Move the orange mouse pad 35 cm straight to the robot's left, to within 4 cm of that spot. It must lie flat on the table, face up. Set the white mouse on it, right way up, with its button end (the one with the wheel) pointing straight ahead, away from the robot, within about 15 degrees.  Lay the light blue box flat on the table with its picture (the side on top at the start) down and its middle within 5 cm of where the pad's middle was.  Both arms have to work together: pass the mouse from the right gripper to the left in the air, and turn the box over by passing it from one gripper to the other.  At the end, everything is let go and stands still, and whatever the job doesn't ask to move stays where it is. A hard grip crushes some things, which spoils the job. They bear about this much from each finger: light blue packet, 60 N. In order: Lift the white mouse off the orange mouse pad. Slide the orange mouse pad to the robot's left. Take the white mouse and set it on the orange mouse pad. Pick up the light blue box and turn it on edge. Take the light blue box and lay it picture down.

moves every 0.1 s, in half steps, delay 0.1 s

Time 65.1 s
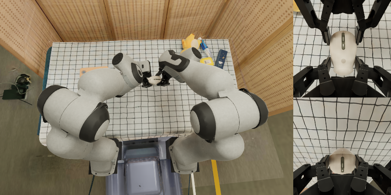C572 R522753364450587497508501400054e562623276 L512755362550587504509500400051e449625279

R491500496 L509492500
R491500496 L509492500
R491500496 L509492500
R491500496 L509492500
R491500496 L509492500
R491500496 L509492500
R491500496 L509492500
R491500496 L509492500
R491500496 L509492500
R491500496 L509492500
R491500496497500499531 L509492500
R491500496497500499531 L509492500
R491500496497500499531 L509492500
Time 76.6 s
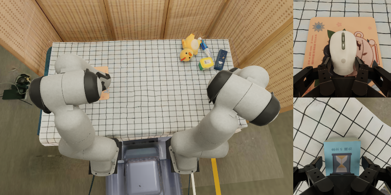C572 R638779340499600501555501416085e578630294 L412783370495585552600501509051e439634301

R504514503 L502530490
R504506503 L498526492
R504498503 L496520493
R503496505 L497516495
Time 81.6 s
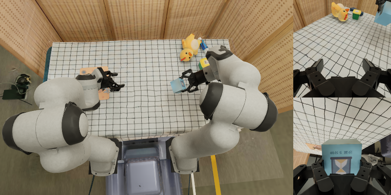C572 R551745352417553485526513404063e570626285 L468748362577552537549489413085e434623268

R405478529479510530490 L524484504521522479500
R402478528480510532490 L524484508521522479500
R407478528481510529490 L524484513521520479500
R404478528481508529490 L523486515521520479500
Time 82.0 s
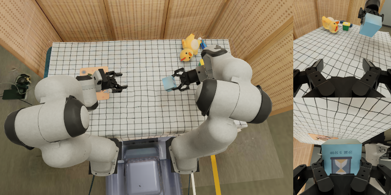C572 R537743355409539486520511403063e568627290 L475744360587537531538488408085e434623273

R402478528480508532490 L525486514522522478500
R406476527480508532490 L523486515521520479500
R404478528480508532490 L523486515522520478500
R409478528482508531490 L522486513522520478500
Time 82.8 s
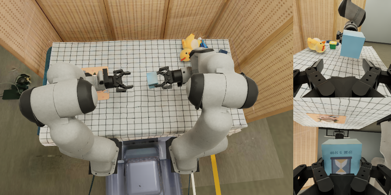C572 R514739358402514489512505401063e563631299 L485740359598512518519492402085e437628290

R455482522488504517490 L511490513517512489500
R459482521487502515490 L508490512517510489500
R462484519489502514490 L506492513516508492500
R467484519489502514490 L504494512517508494500
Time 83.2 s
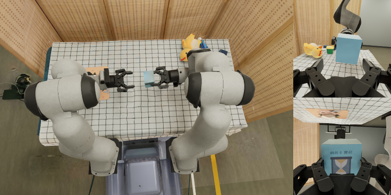C572 R509738359401508490510504401063e561633301 L488739358599505514514493401085e438631295

R469486518488502513490 L502494513515506495500
R470486517490502512490 L502492513515506495500
R470486517490502512490 L504492512515506495500
R475486517490500512490 L499494512516506496500
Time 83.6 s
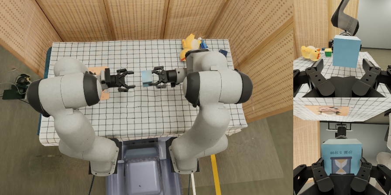C572 R506738360400505491509503400063e561633303 L489738358599501511511494401085e439632297

R479486517491500509490 L496496511514504497500
R486488516491500509490 L495498512513502500500
R487488515492500506490 L492496511513502500500
R487488515492500506490 L492496511513502500500
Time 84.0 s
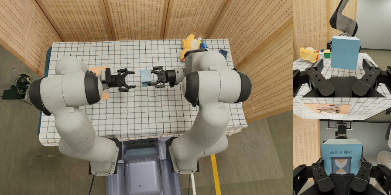C572 R505737360400503491509503400063e560634303 L490738358599500510510495401085e439632298

R487488515492500506490 L493494513513502500500
R487488515492500506490 L493496513513502500500
R487488515492500506490 L493496513513502500500
R487488515492500506490 L492496511513502500500
R490492512494500505490 L492496511513502500500
R493496508 L492496511513502500500
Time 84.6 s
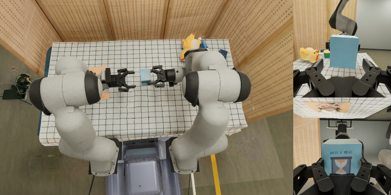C572 R504736362400501491509501400063e560634304 L490738358600500510510495401085e439633299

R497500504 L492496511513502500500
L495496512513502500500
L494496510509500500500
L497498508507500501500
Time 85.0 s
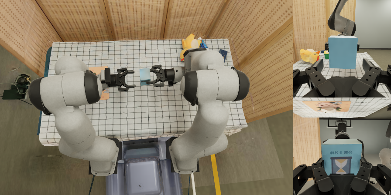C572 R503736362400501491509500400063e560635305 L489738359600500510510498400085e439633299

L497500504
L499500503
hold
hold
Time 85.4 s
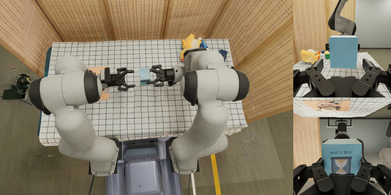C572 R503736362400500491509500400063e559635305 L489738359600499510510499400085e438633299

L508496503
L515494504
L521490503
L524490504
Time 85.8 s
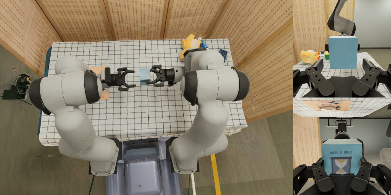C572 R503736362400500491509500400063e560635305 L490737359600499508508500400085e439633299

L525488505
L524488508
L525486510501494502500
L526486512501492502500
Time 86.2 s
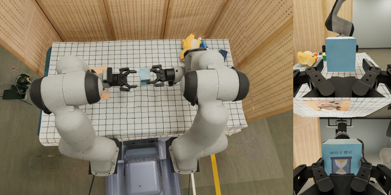C572 R503736362400500492508500400063e560635305 L493737358600499506506500400085e439633299

L525484514501492502500
L522486513501492502500
L516486514501492502500
L512488514501490502500
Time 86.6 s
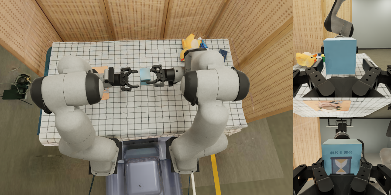C572 R503736362400500492508500400063e560635305 L495736358600498505506501400085e440633299

L509488513499490503500
L509488513499490503500
L511488513499490503500
L511488513499490503500
L510488511499490503500
L510488511499492503500
L510488511499492503500
L510488511499492503500
L510488511499492503500
L510488511499492503500
L509488509499492503500
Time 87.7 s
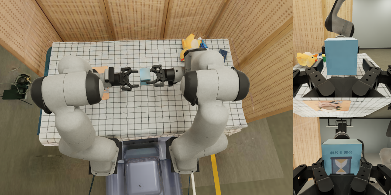C572 R503736362400500491509500400063e560635305 L495736360600499507507501400085e440633299

L506488504498494501500
L501490497
L497494495
L496498496
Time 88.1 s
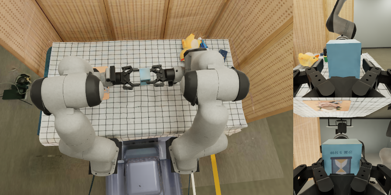C572 R503736362400500491509500400063e560635305 L497735360600499508508502400085e440632297

L496500497
L495498498
L495498498
L495498498
L495498498
L495498498
L495498498
L497498499
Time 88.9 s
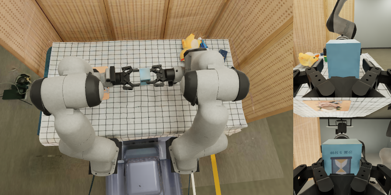C572 R503736362400500491509500400063e560635305 L496735360600499509509501400085e440632297

hold
hold
hold
hold
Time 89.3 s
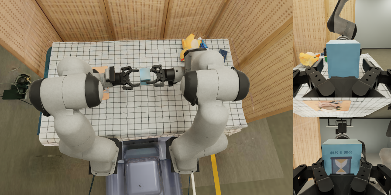C572 R503736362400500491509500400063e560635305 L496735360600499510510501400085e440631296

hold
L504500500
L509500500
L516500501
L521500501
L518500500
L518500500
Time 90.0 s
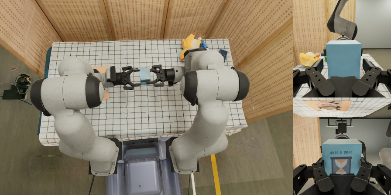C572 R503736362400500491509500400063e560635305 L498735360599499510510501401085e441631296

L518500500
L518500500
L518500500
L518500500
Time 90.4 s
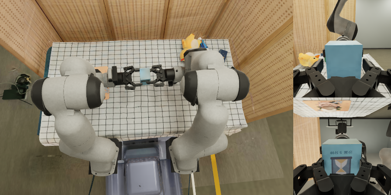C572 R503736362400500491509500400063e560635305 L500735361599499510510500401085e442631296

L513500500
L509500500
L504500500
L504500500
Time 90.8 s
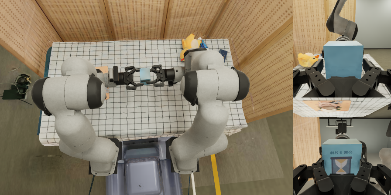C572 R503736362400500491509500400063e560635305 L501735360600499510510500400085e442631296

L503500501501500502460
L503500501500500500460
L503500501500502500460
L503498501500502500460
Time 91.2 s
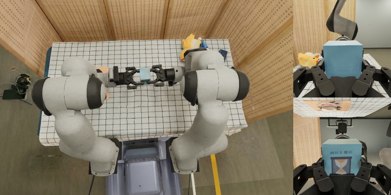C572 R503736362400500492508500400063e560635305 L501735361599500510510501401069e442631296

L503498501500502500460
L503498501500502500460
hold
hold
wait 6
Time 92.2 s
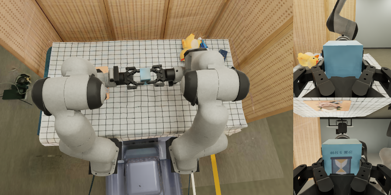C572 R504736362400500492508499400063e560635305 L501735361600500510510500400069e442631296

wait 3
R496500497
R496500497
R496500497
R496500497
R496500497
R496502497
R496502497500498500522
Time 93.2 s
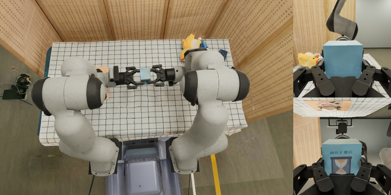C572 R504736362400500492508500400063e560635305 L501735361600500510510501400069e442631296

R496502497500498500522
R496502497500498500522
R497502499500500500516
R504502503 L499504494
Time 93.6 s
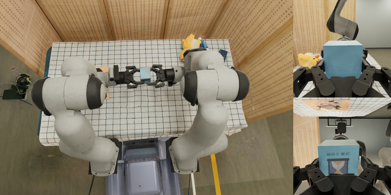C572 R502736361400500490510500400085e559635304 L502734362600500509509501400069e442631296

R510504506 L496506493
R513504509 L491508496
R516504510 L491508496
R516504510 L491508496
R516504510 L491508496
R516504510 L491508496
R516504510 L491508496
R526504512 L492506497
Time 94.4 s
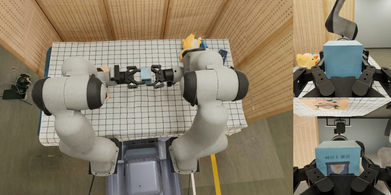C572 R501736361401499490510499401085e559635304 L502734361600500508508500400069e442631296

R538502513 L494504496
R562502512 L497502499
R584502512
R574498510
